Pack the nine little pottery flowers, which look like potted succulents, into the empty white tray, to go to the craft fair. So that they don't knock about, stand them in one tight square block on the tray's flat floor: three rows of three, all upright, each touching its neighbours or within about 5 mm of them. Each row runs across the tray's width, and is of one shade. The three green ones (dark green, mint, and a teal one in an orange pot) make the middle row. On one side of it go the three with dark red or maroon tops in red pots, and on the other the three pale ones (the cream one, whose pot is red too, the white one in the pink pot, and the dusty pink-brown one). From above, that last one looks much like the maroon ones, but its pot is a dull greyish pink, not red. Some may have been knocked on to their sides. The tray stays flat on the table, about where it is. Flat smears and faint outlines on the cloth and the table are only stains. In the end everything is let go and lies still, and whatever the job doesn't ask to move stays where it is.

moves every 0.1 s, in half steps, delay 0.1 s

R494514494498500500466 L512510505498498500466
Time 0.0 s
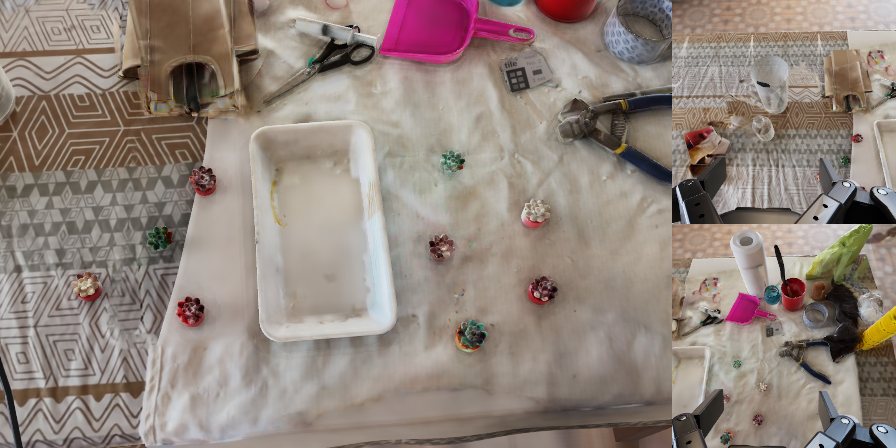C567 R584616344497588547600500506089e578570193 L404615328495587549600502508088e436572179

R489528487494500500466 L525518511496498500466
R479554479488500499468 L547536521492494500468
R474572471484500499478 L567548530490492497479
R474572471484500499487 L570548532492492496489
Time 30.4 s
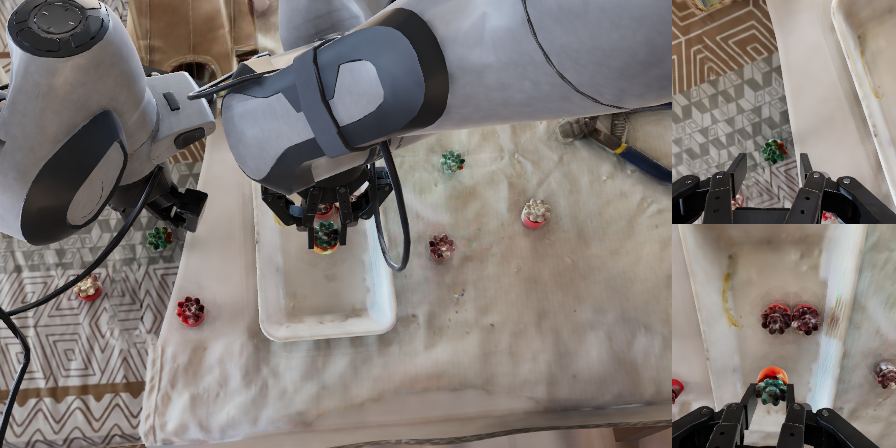C567 R503699334500596473599504512031e557552285 L455702338501600501596500471055e429547268

R504502504500502492490 L493504490
R506498502500502492490 L493504490
R508494502500502492490 L494502494
R508492502500502492490 L496500496
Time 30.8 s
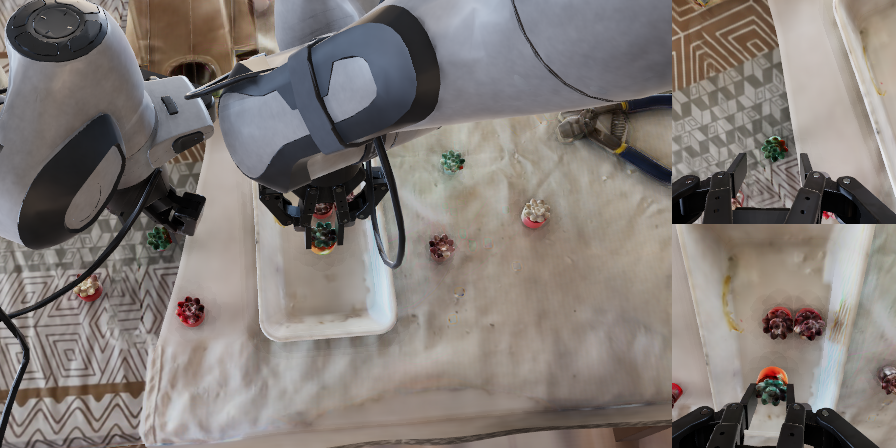C567 R502701334500596472599504512031e556552287 L455702337500600500596500471055e429547268

R508492502500502492490
R508492498500502492490
R504494498
R502496496
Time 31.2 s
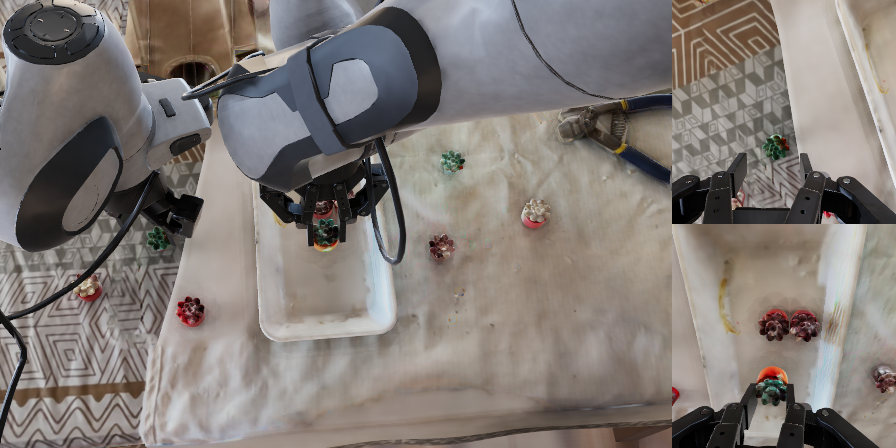C567 R503700335503596473599501512031e556553287 L454703337500600500596500471055e429547268

R500496496
R500498498
R502498498
hold
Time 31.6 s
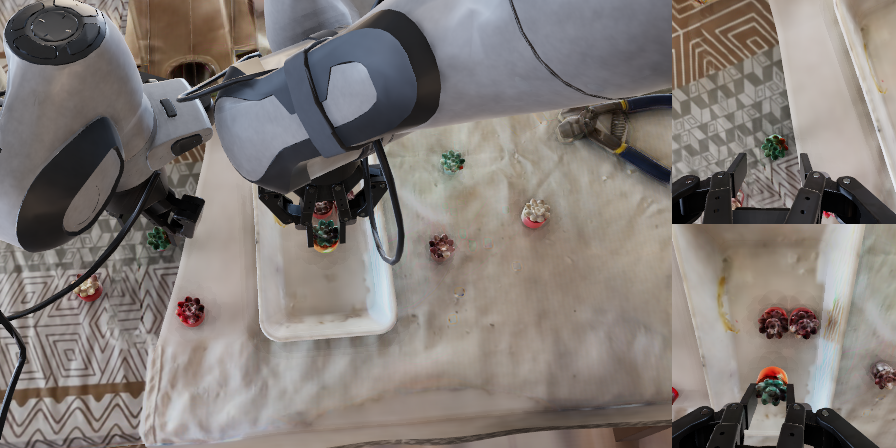C567 R503700334504596472599500511031e556553287 L455703337500600500596500470055e429547268

hold
hold
hold
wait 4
R502508502
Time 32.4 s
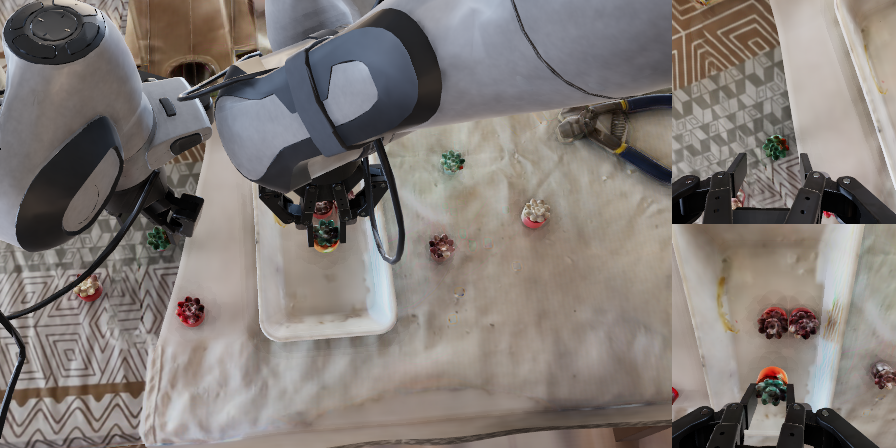C567 R503700334504596472599500511031e556553287 L454702337500600500596500470055e429547267

R504520506
R504530508
R501540510
R499544510
R495544512
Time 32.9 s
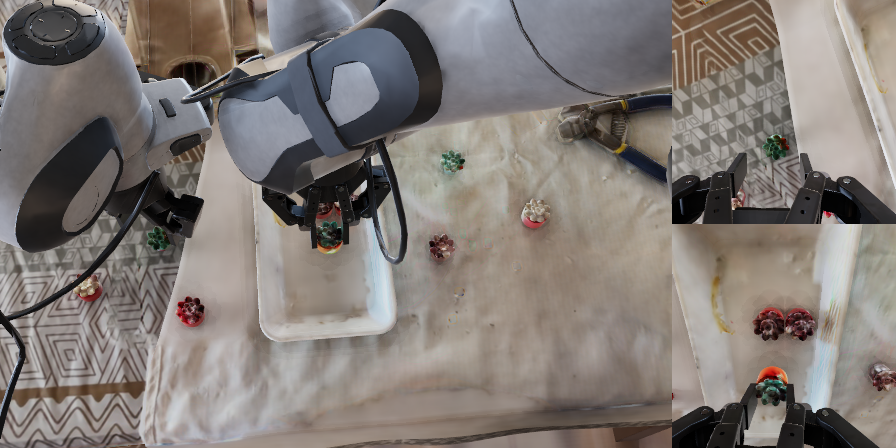C567 R504701334504596472599499512031e556553288 L454702337500600500595500470055e429547267

R493536518
R493530526
R492524532
R490522536
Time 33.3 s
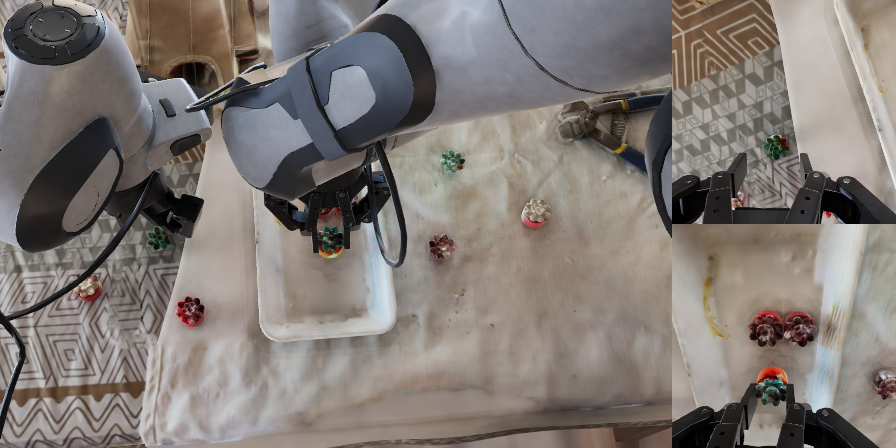C567 R505704335504596472599499512031e555554290 L454702337500600500595500470055e429547267

R490522534 L502514500
R490522530 L502528500
R493522526 L502542498
R493522522 L504552500
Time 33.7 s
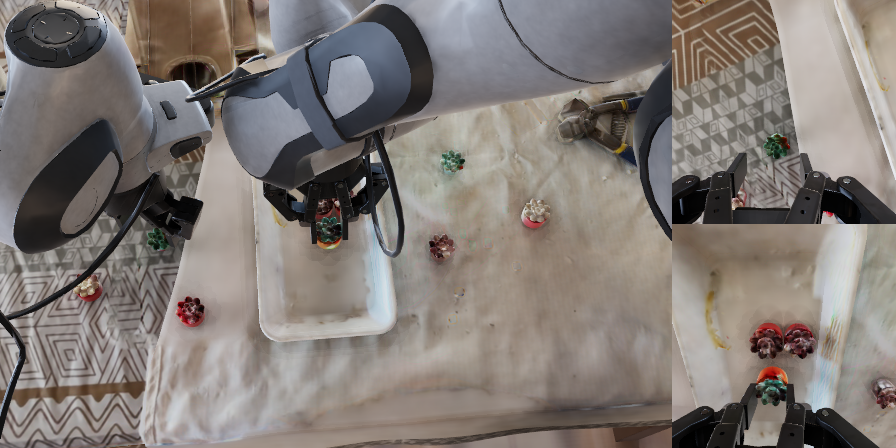C567 R504705338504596472599499511031e554555291 L454703337499600501595501469055e428548268

R493520520 L508552498
R495520518 L512548499
R495518516 L512536503
R495518514 L512524507
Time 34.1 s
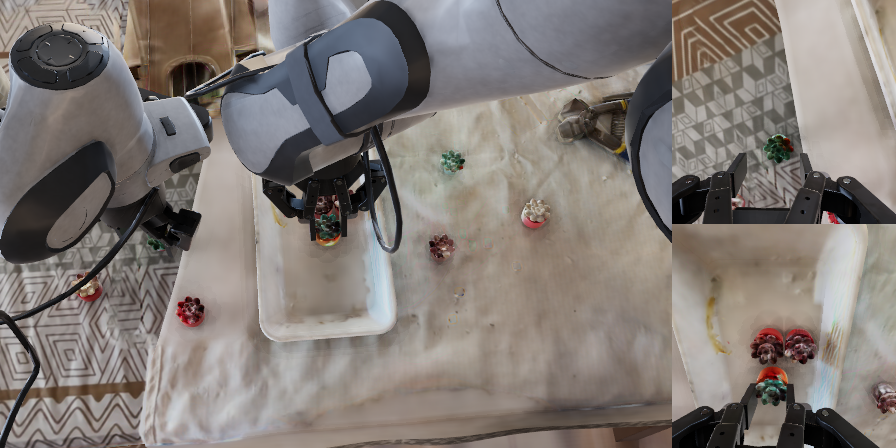C567 R504705339504596472599499511031e554556292 L453708335499600500595501469055e426549273

R495518512 L511518511
R495518512 L511514513
R495518512500500502514 L511512513
R495514510502500502514 L509514511
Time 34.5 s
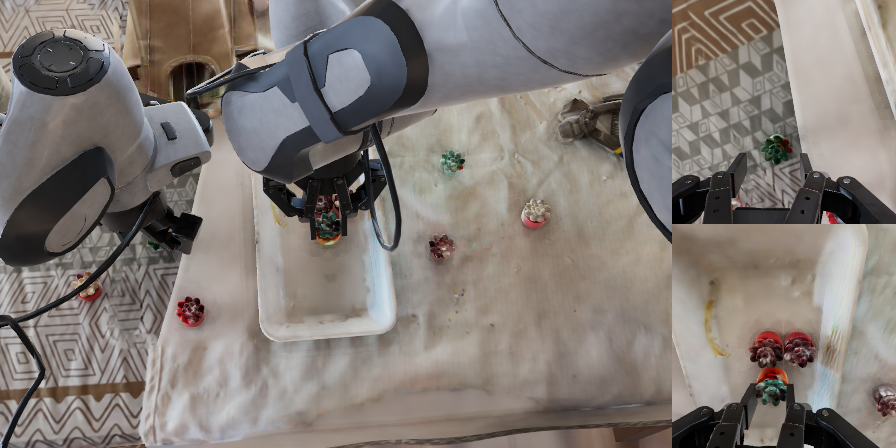C567 R504706339504596472599499511031e554557293 L453709335499600500595501469055e426550275

R496508506502500502514 L510514509
R496504502502498502507 L506512504
R498498496 L504508502498498500463
R498498492 L502502502500500500463
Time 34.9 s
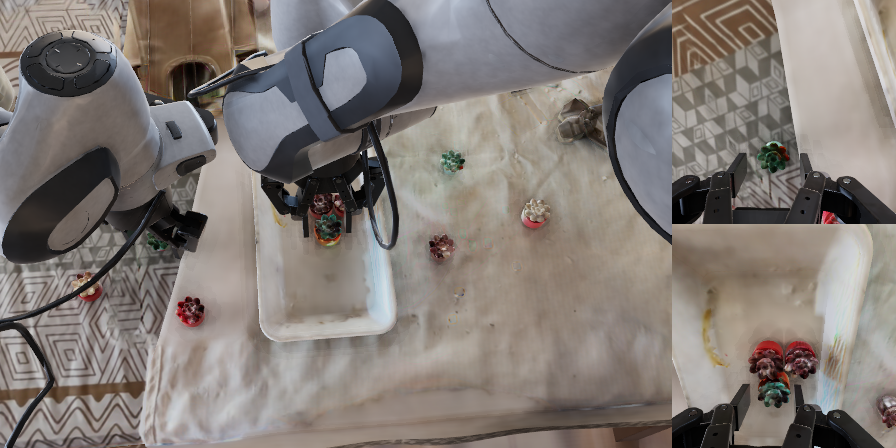C567 R503708341503596473599500511045e553558295 L454711336500600500595500470053e426551277

R505490484 L500500502500500500466
R511482479 L498498500500500500477
R515470475 L498498500500500500487
R517460473 L498498498500500500487
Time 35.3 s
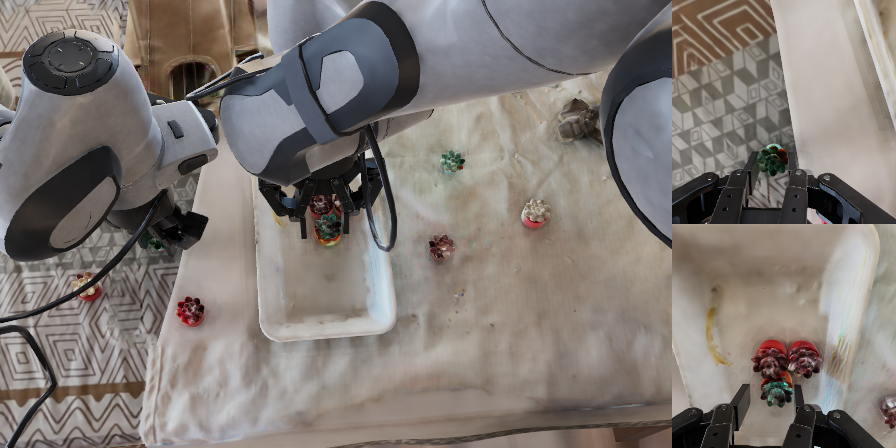C567 R503708340503596473599500512045e553557294 L455711337500600500596500470031e426552278

R517446473 L500482500500502500487
R515438473 L502464500500504500490
R535434484502494500500 L510448501500518500490
R552436497506488502500 L510434499500532502490
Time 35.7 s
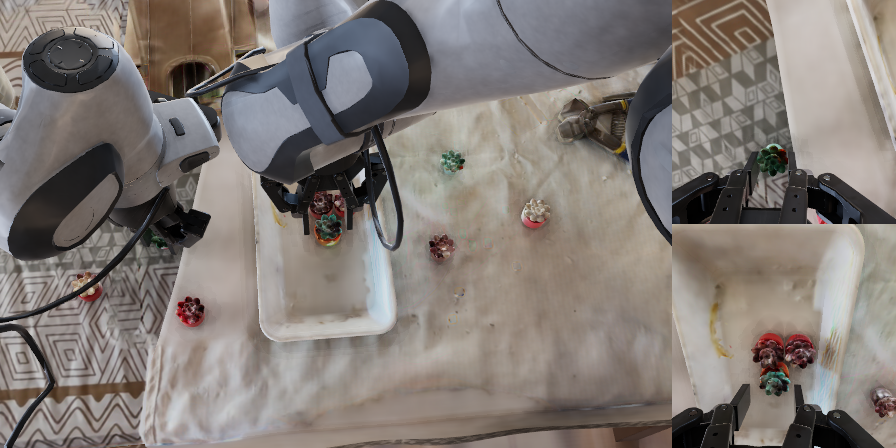C567 R504704340503597474599500512045e555555291 L456710337502600500595498470031e426551277

R575446512510482503509 L510436495500540504490
R595458523512478503509 L511444491498542506490
R605466530514474501507 L511452489498540506490
R604476532518472503500 L513460489498540506490
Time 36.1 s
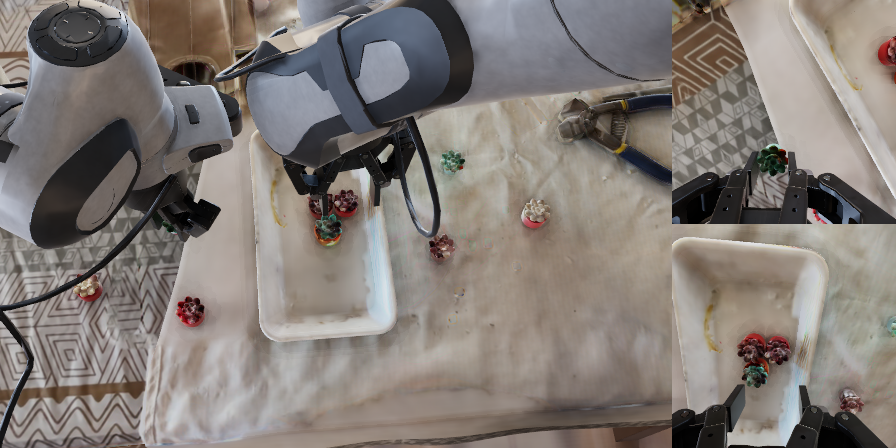C567 R512698345504598479598501522055e558552286 L460703338502600501588499453031e429548270

R600484533520472505500 L516466493498538504490
R596486531520470505500 L518470495496538504490
R571488516514480505500 L510476493496528504490
R571490516514480505500 L514480495496528502490
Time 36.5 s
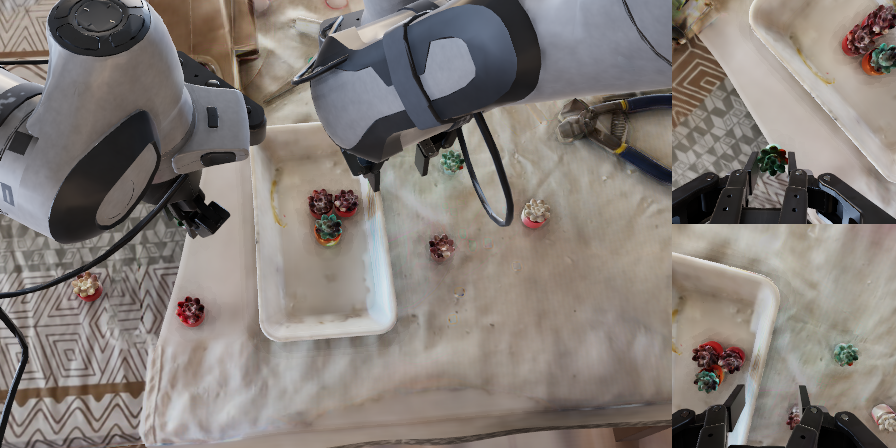C567 R525697353504599488594500535054e562550284 L464699339501600502578500438031e431547266

R573494522514478505500 L520480493496532502490
R583496528516476507500 L524480493496536502490
R585504529514478507500 L536480494496544504490
R581510526514480505500 L544480496496550504490
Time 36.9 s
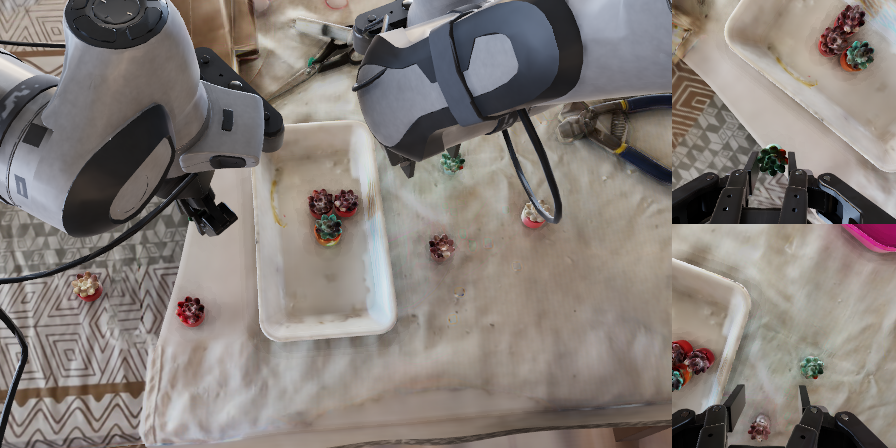C567 R534698359502600495589501546054e565549284 L468697339501600502567501426031e432547266

R557518513510486503500 L550484497496554504490
R536524502506492502500 L554488497494556504490
R516520495 L556498499494558504490
R508514492 L558504501494558502490
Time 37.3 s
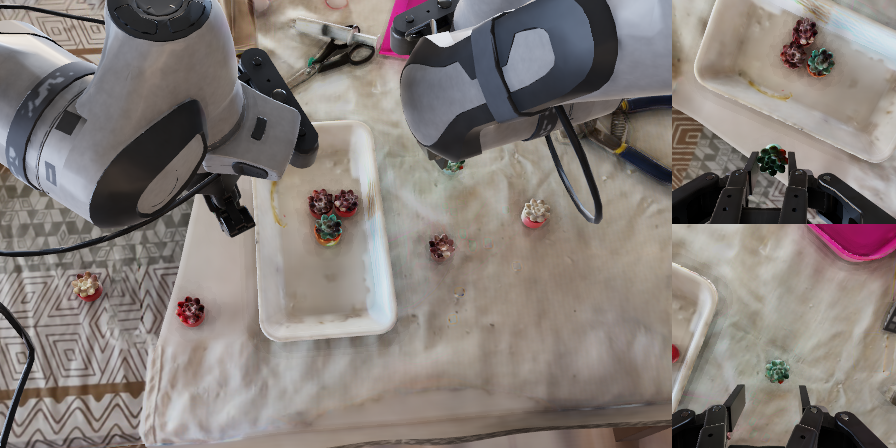C567 R543700362500600500586500551054e567550285 L476695340501600503547502412031e433547266

R508506492 L556512501494554502490
R508500492 L550516501492548502490
R508498494 L534514498492534502490
R508498494 L528514499492526502490
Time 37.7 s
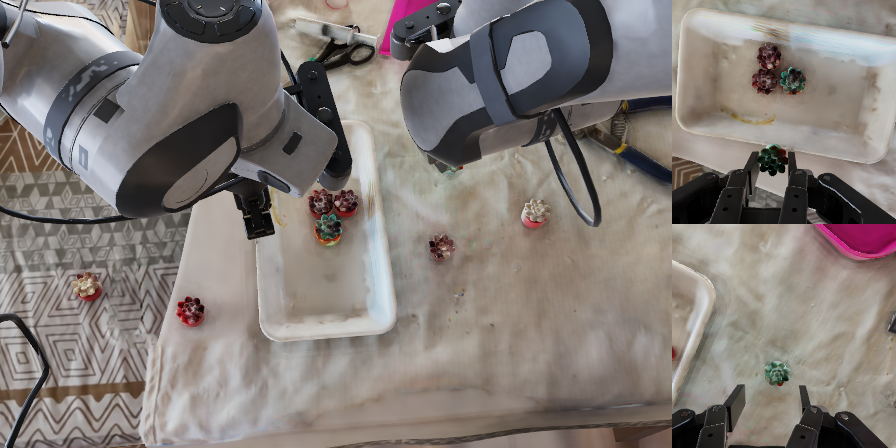C567 R543702362500600500585500552054e567550287 L484696340501600503524502403031e433549271

R508498492 L520514499494520502490
R504498492 L518514499496518504490
R500496494 L512512499496516504490
R498494496 L510512501496510504490
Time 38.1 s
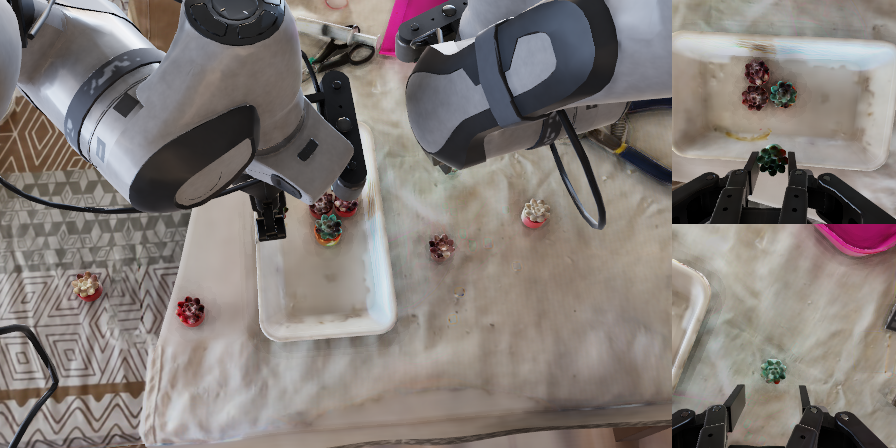C567 R544702362500600500585500552054e567550287 L488698340501600502514502401031e432551275

R498494496 L508514500496506504490
R498494498 L506516502496504504490
R500494498 L506516500
R500496498 L504512500
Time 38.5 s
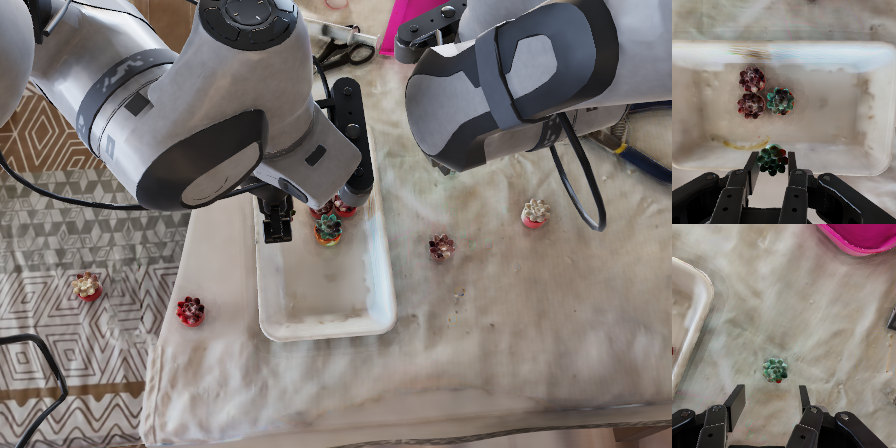C567 R543702361500600500585500552054e568550286 L490700341501600502511501401031e432552278

L500506500
hold
L496500500
L496500500
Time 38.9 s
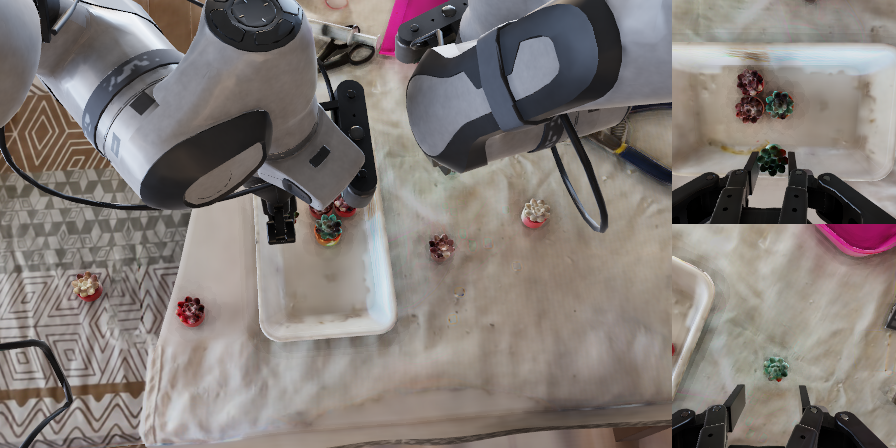C567 R544702361500600500585500552054e568550286 L490701341501600501511501401031e432553279

hold
hold
hold
hold
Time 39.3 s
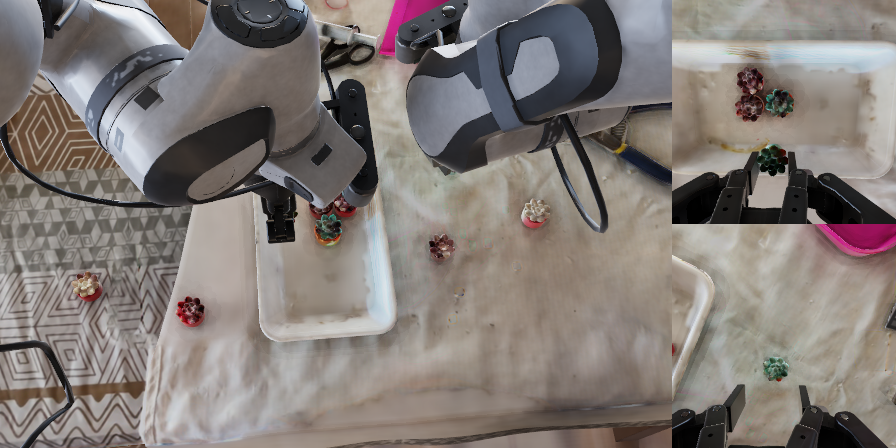C567 R544702361500600500585500552054e568550286 L490701341500600500511500401031e432553280

hold
L506512498
L514522497
L520532497
L522538497
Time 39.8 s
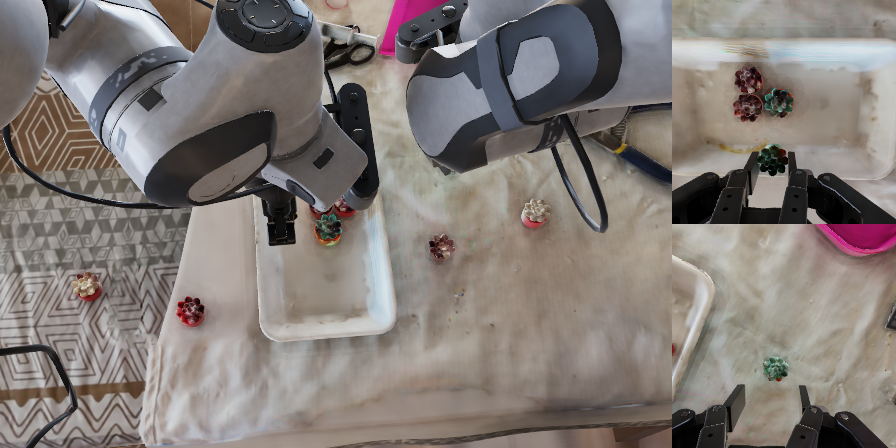C567 R544702361500600500585500552054e568550286 L490702340498600500511500401031e433554281

L520534499
L516530501
L518520505500500494490
L520512507502500494490
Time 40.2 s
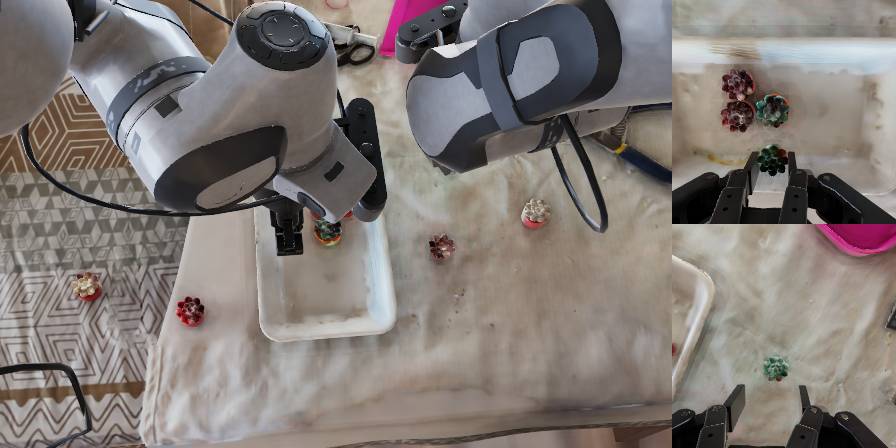C567 R544702361500600500585500552054e568550286 L492707339497600499511499401031e434556285

L522506507502500494490
L524504505502500494490
L522504503502500494490
L520504503502500494490
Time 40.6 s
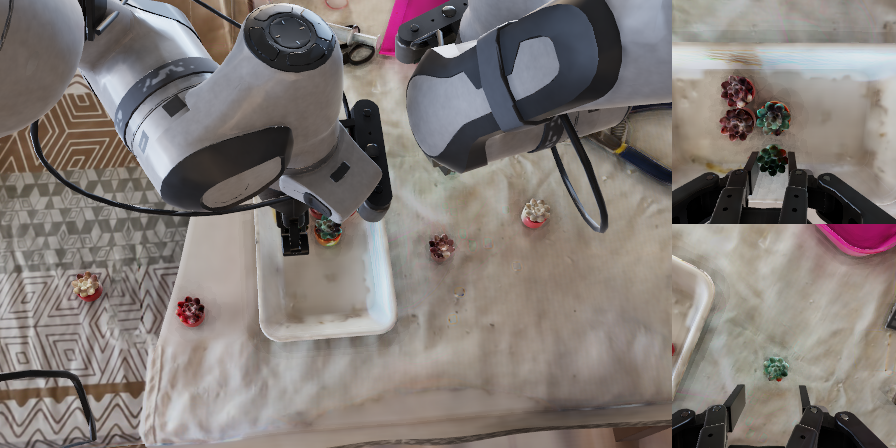C567 R544702361500600500585500552054e568550286 L493708340497600499511499401031e434558287

L516504503502500494490
L514504505502500494490
R500516504 L512502505502500494490
R498530508 L512502505502500494490
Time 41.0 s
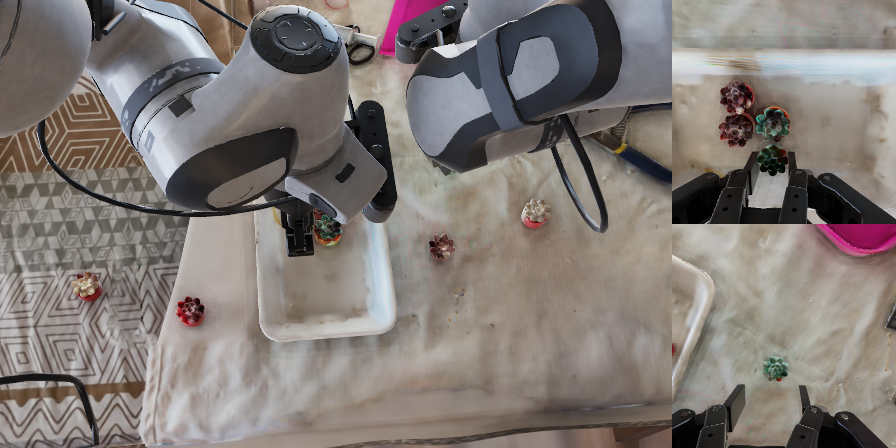C567 R544702361500600500585500552054e568550286 L494709340498600499511499401031e435558288

R498542508 L512502503502500494490
R497550512 L512502503502500494490
R497548514 L508502500
R499542516 L504502500
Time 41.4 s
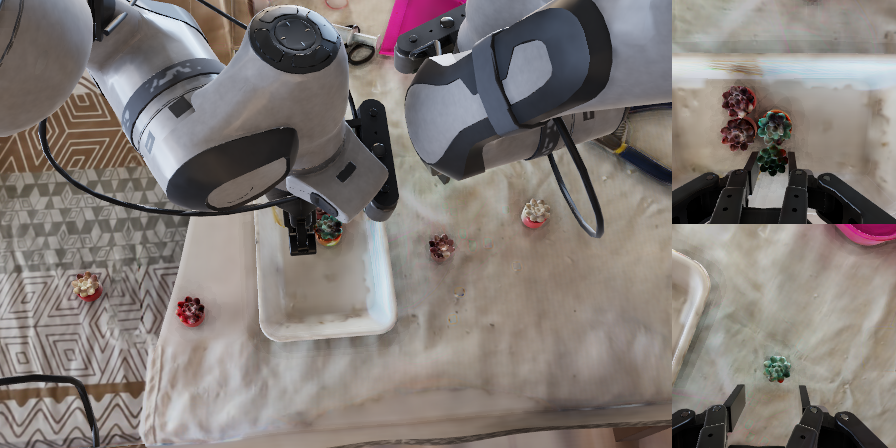C567 R544706360500600499585501552054e567551289 L495709340499600499511499401031e435559288

R499530518 L502500498502500498514
R501518518 L500500498500500500514
R501512518 L498500496500500500514
R503508518 L496500496500500500506
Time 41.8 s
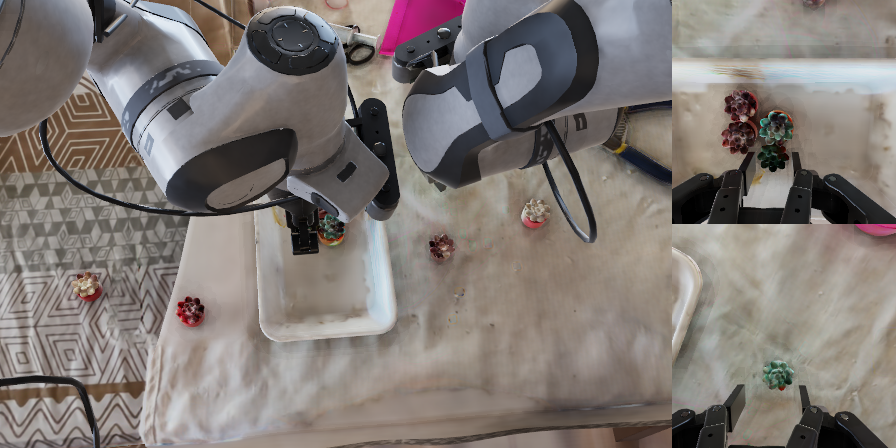C567 R543709360499600498586501552054e566553292 L496709341500600500511500401042e435559289

R503508518 L494500496
R503508518 L492500496
R501508514 L484492491
R500508508 L479482487
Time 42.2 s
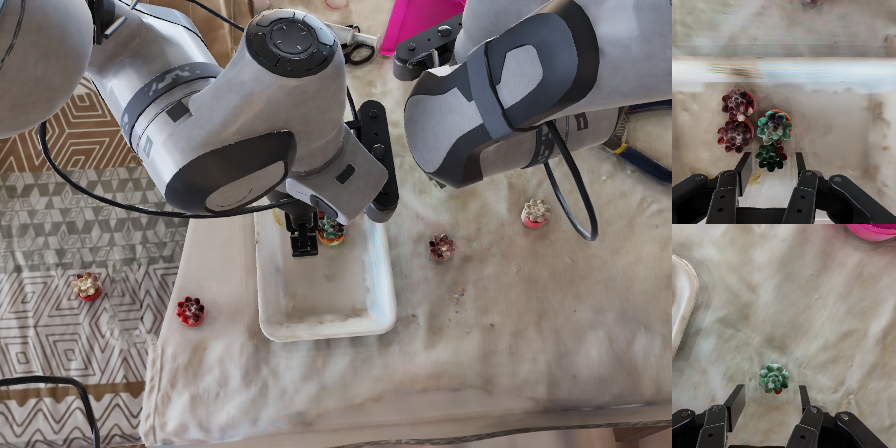C567 R544710361500600500586501552054e566553293 L496710340500600499511499401045e435559288

R498506504500500500464 L475470487
R498502502500500500464 L475458487
R498500500500500500466 L477446489
R498498500500500500476 L477440489500504502500
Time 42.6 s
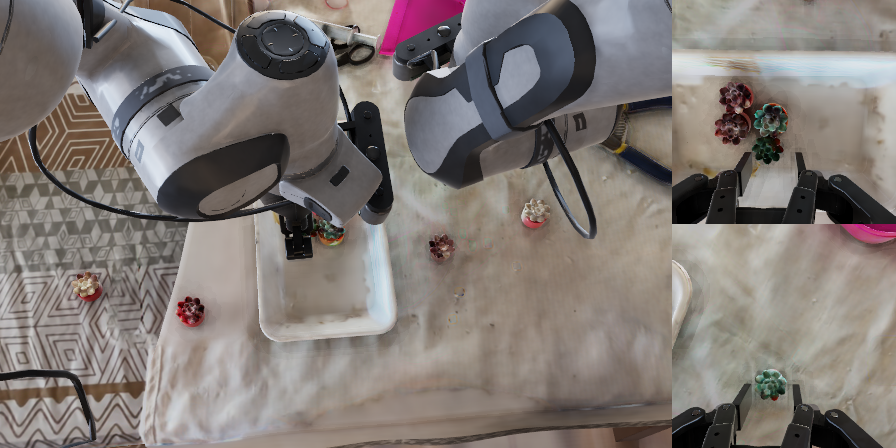C567 R544711362500600500585500552038e566554294 L495708339501600500512500401045e434557286

R500500498500500500485 L461438478500516502500
R500500498500500500489 L446440467500524504500
R498484496500498500489 L422448452500534506510
R498468494500498500489 L405456441500542506510
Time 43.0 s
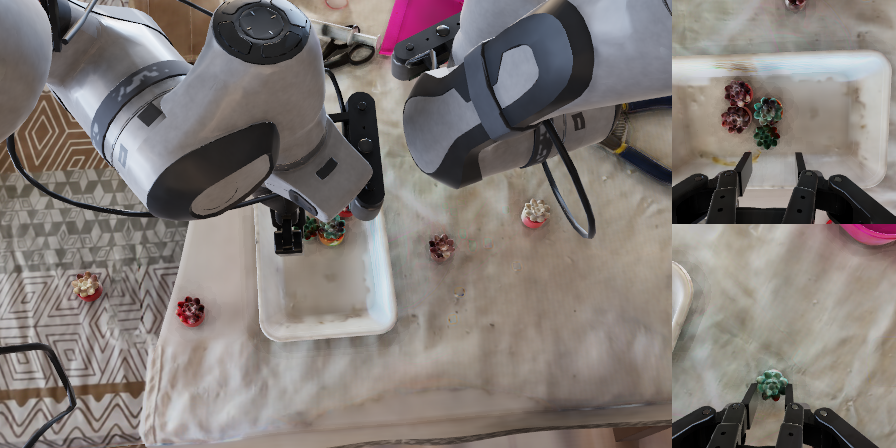C567 R543711362500600500585500552029e566554294 L492701338503600500505500400046e433552278

R498464494 L413466447500536508508
R487442477500488500490 L413474449504536506500
R476426457498480500490 L416478452504538506500
R471418444496474500490 L422482454504538504500
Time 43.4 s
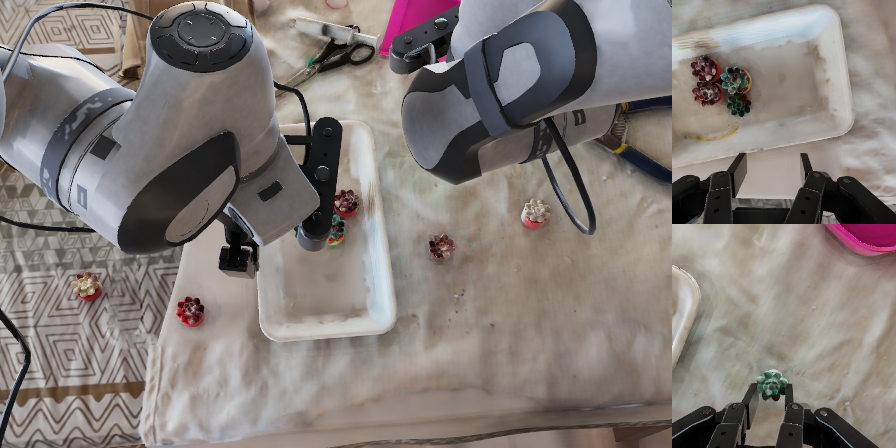C567 R542708363500600501585500553029e566553291 L482697330502600498487498401055e434547265

R462424426498468500490 L422486456506538506500
R456436416498464500490 L424490458506538504500
R451448405498462500490 L428492456506538504500
R466462420496470500490 L446492467504530504500
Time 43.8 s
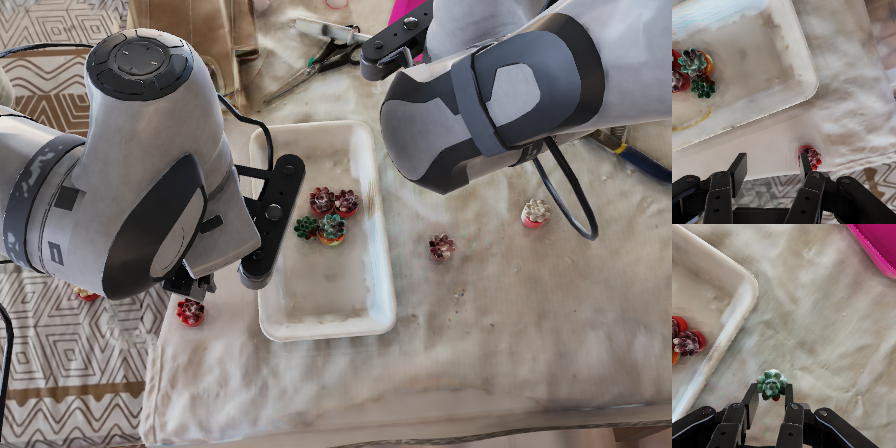C567 R535699356500600502576499565029e566549282 L472697324502600498470499405054e438545254

R464472422496470500490 L453498471504524504500
R464482424496470500490 L461502474504522502500
R458488424496470502490 L465506474502520500500
R464490430496474502490 L469506474500516500500
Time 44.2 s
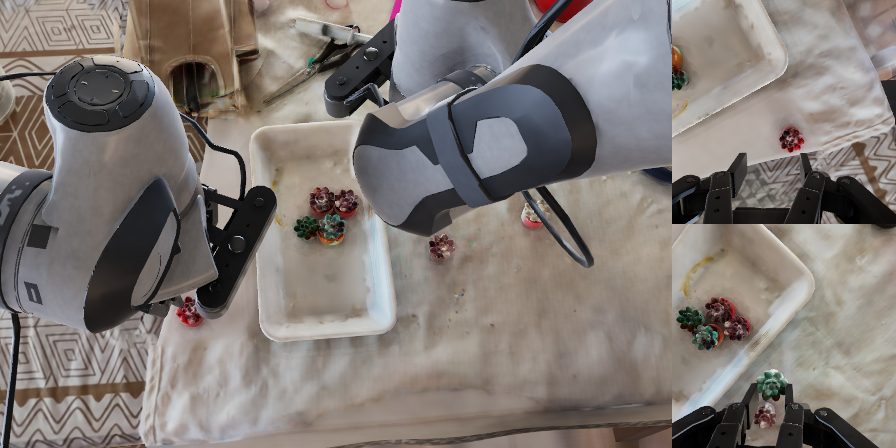C567 R527697347501600501566499575029e565547276 L465697320500600500459500409054e440544248

R469494444498478502490 L479508481500512500500
R476498457498482502490 L487510487500508500500
R480502465500484502490 L493510490500506500500
R483504473500488502490 L494510492
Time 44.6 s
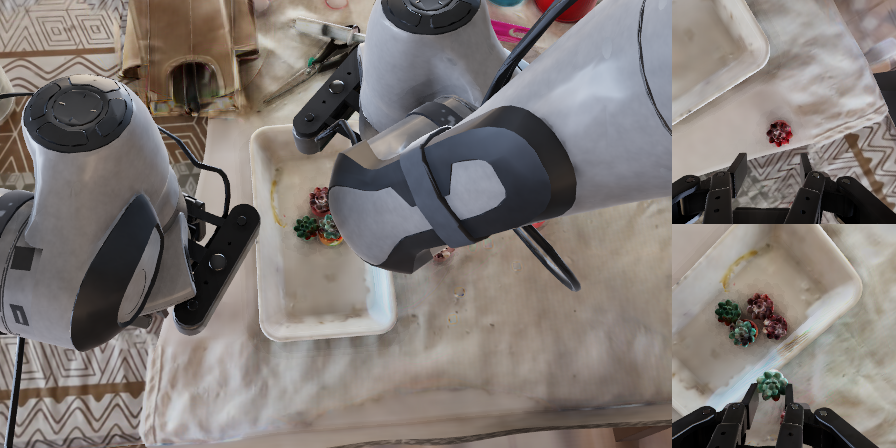C567 R521698340501600500559499581029e564546274 L462699318500600500456500410054e439544247

R487504477500488502490 L496512492
R491504481500490502490 L498510492
R493508488500492502490 L498510494
R494512492500494502490 L498508494
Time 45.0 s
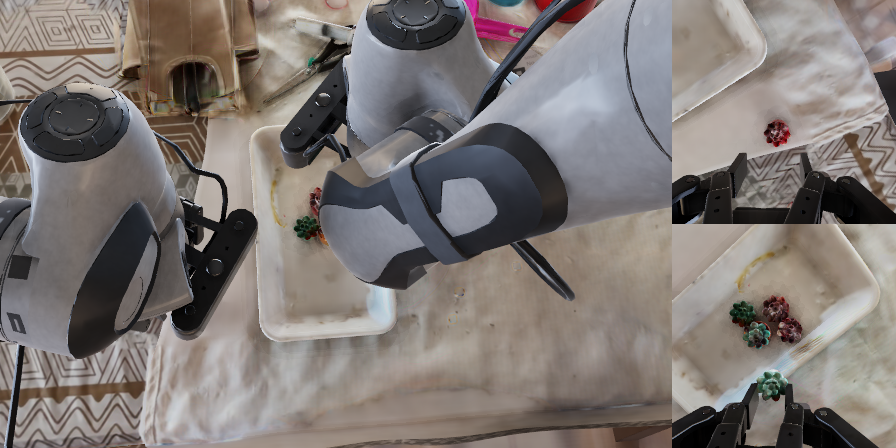C567 R519698338501600500556499583029e563546274 L462700318500600501456501410054e439544248

R494516496 L498506496
R492518498 L498504496
R494514498 L498504496
R496508498 L498504496
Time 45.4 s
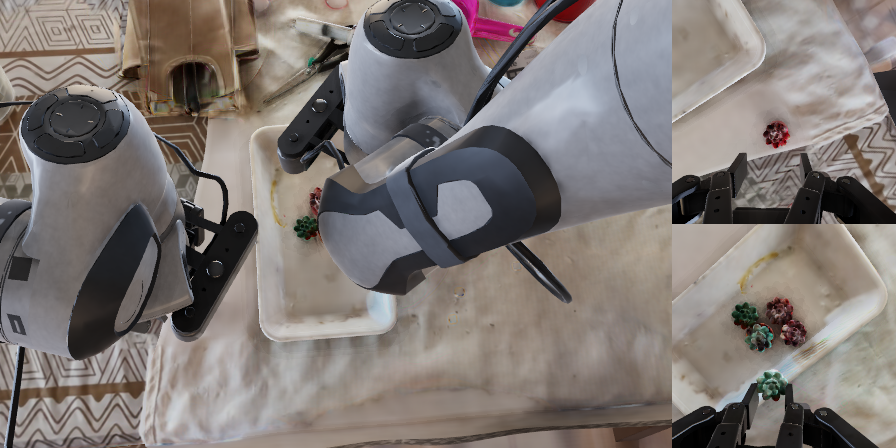C567 R518700338500600500555500583029e563547275 L462700318500600500455500411054e439544248

R496502500 L498504498
hold
hold
hold
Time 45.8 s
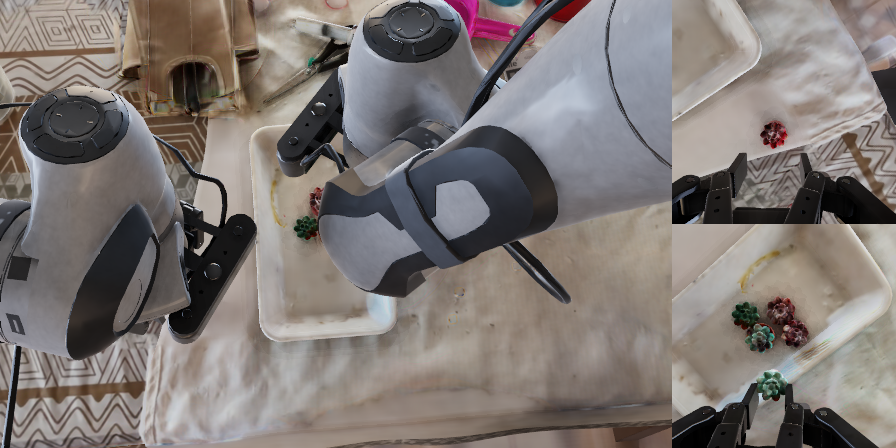C567 R518701337500600500555500583029e562547276 L461701317500600500454500411054e439544249

hold
hold
hold
hold
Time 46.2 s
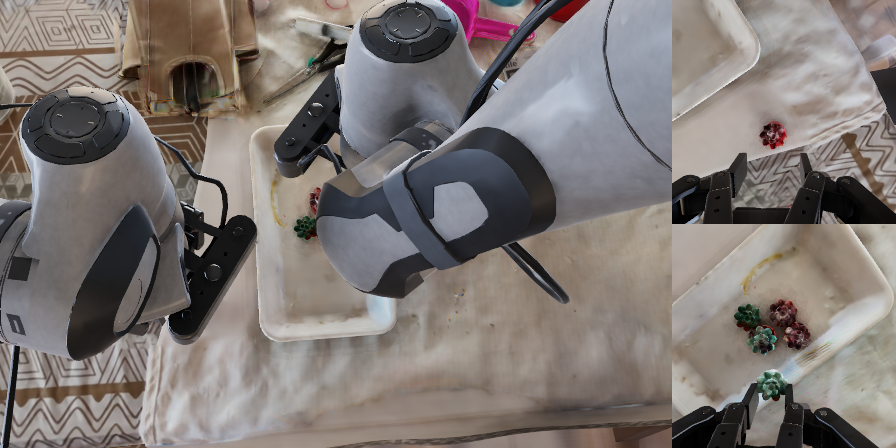C567 R517701337500600500555500584029e562547276 L461701317500600500453500412054e439544249

hold
hold
hold
hold
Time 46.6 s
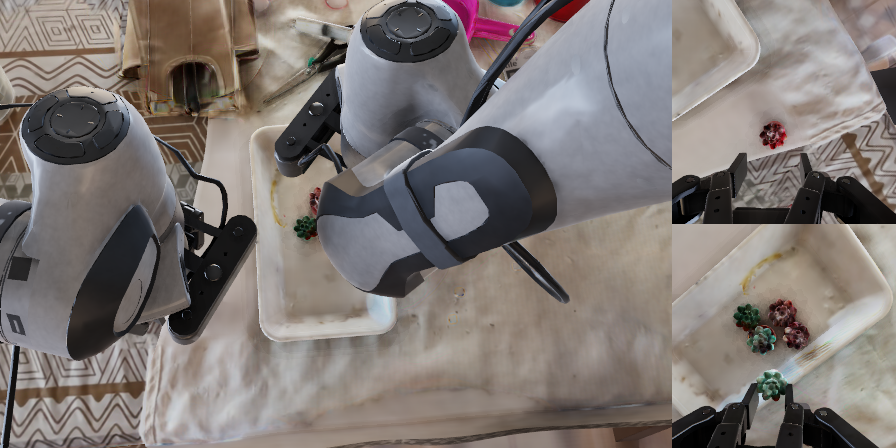C567 R517701337500600500555500584029e562547276 L461701317500600500453500412054e439544249

hold
hold
hold
hold
R492514498
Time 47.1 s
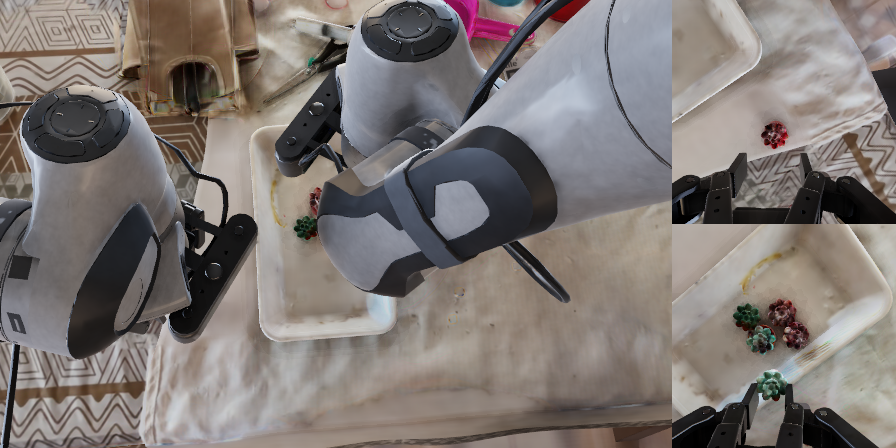C567 R517701338500600500554500584029e562547276 L462701317500600500453500412054e439544249

R486524495
R484526497
R484528497
R484528499
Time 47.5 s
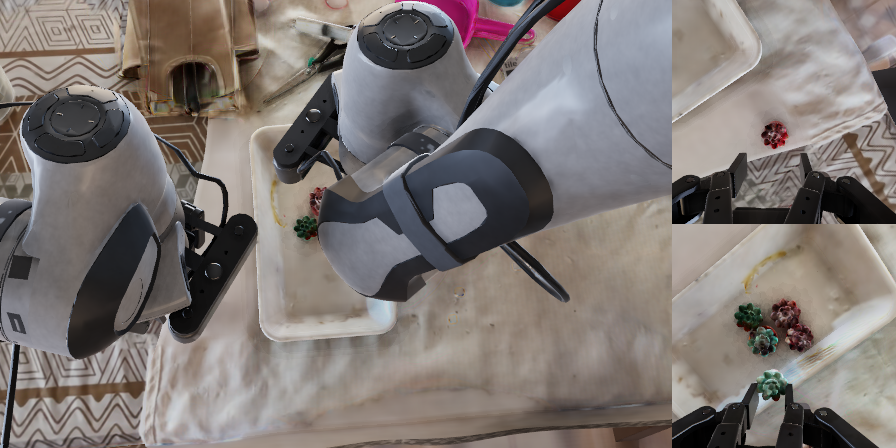C567 R516703337500600500552500585029e561548278 L462701317500600500453500412054e439544249

R486520499
R484516501500506500490
R482512503500506500490
R480508503500506500490
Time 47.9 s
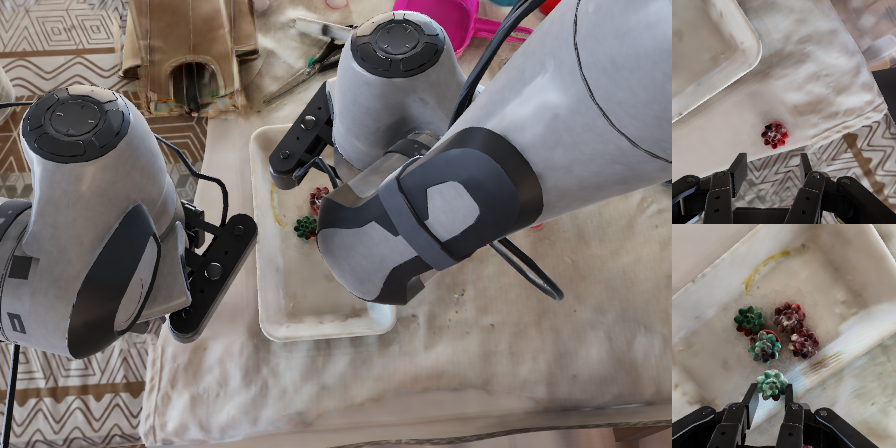C567 R515706337500600499552500585029e560549282 L462701317500600500453500412054e439544249

R480506503502506500490
R482506501502506500490
R484504501502506500490
R486504501500506500490
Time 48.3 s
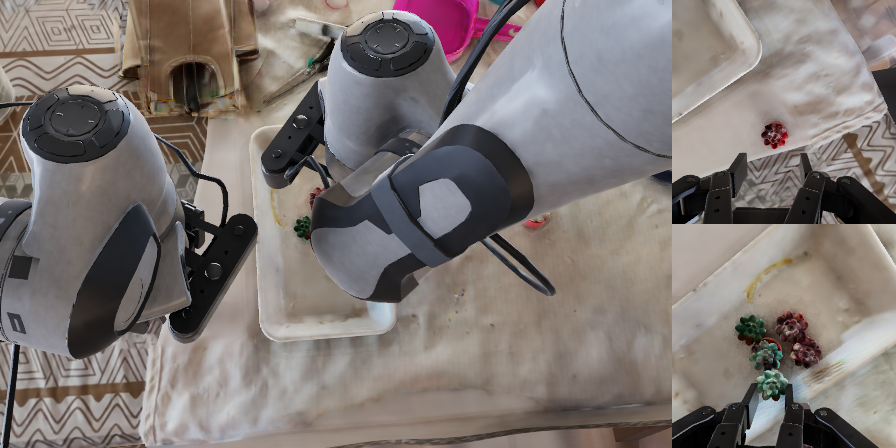C567 R513706338500600500552501586029e560550283 L462701317500600500453500412054e439544249

R488502501500506500490
R490502499500508498490
R492502498500508498490
R494502498500506498490
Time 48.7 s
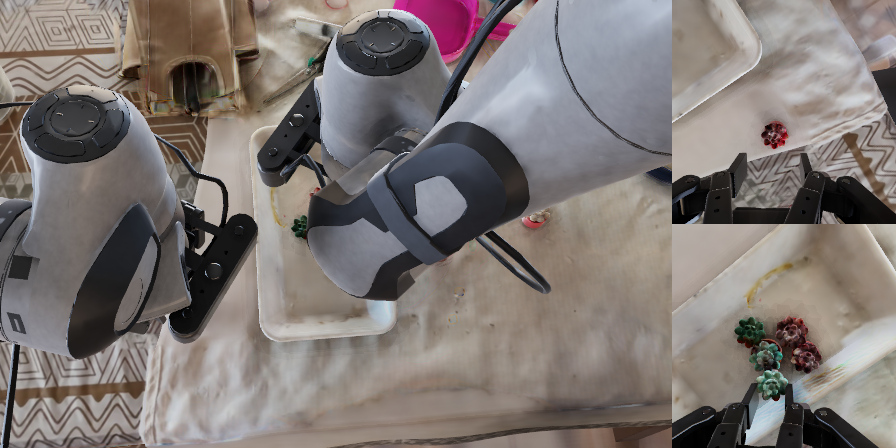C567 R512707338499600500552501585029e559550284 L462701317500600500453500412054e439544249

R496502498500506498490
R496502498500506498490
hold
hold
